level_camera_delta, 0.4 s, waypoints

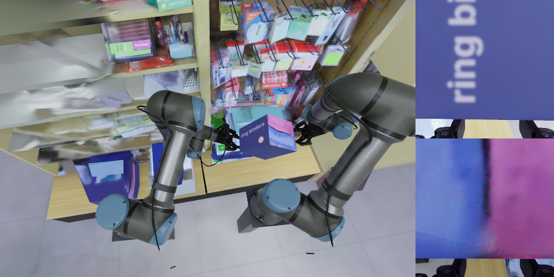R 448 1078 569, -71 71 1, 0 -2 100, 60. L 169 1146 573, 87 48 -5, -4 -2 -100, 60. Camera 1804, -2 88 47, 100 2 0

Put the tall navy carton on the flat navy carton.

R480485501500499498501 L483487500500500498499
